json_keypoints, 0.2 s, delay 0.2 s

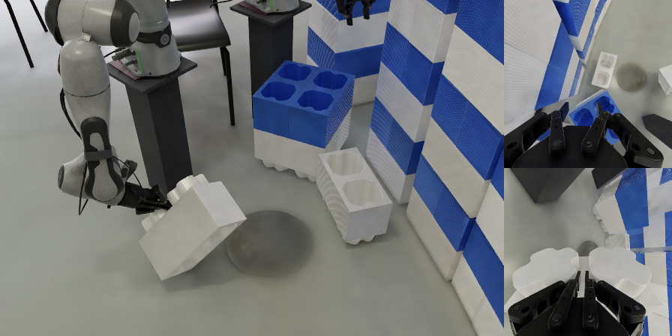R 241 -528 243, 33 70 -64, 44 49 76, 13. L 429 186 669, 23 0 -97, -29 -96 -7, 63. Camera 1208 -1091 1353, -53 52 -67, 72 69 -4
{"right": {"points": [202.3, -611.6, 320.0, 234.3, -535.8, 231.1, 248.5, -519.9, 255.9]}, "left": {"points": [402.1, 186.3, 786.2, 417.2, 146.5, 666.5, 441.3, 226.1, 672.1]}}

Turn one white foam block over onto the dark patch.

{"right": {"points": [215.6, -576.7, 340.4, 241.1, -499.0, 245.3, 284.7, -479.9, 300.5]}, "left": {"points": [434.7, 149.8, 715.9, 443.7, 108.7, 595.8, 470.8, 188.5, 600.2]}}
